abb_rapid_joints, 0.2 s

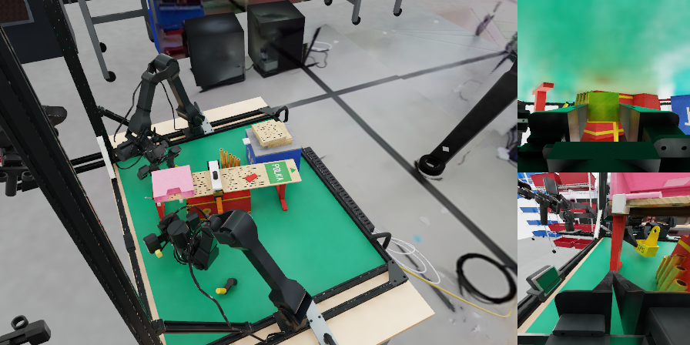R joints 36 127 51 63 23 4, -249 -1 59, -21 96 -21, 98 21 1, 0. L joints -62 104 43 -25 -61 -84, -172 203 43, 36 -80 -48, 91 41 0, 36. Camera -272 -810 1052, 29 64 -71, 91 -41 0
T_ROB_R: MoveAbsJ [36.1,127.2,50.8,63.3,23.4,4.5], vmax, fine, tool0;
T_ROB_R: g_MoveTo 0.0;
T_ROB_L: MoveAbsJ [-62.4,104.1,43.4,-24.6,-60.8,-84.3], vmax, fine, tool0;
T_ROB_L: g_MoveTo 35.7;

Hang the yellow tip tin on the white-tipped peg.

T_ROB_L: MoveAbsJ [-61.4,102.3,40.2,-2.2,-57.5,-61.2], vmax, fine, tool0;
T_ROB_L: g_MoveTo 0.0;
